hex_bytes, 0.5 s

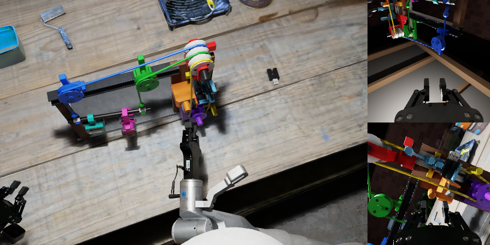R 19 828 328, 0 -5 100, 38 92 5, 26. L -377 777 162, 55 -18 82, -83 0 56, 18. Camera 1067, 0 92 39, 100 0 0

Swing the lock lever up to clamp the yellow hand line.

7F68007DE8008008009C7800800800800800800BEF
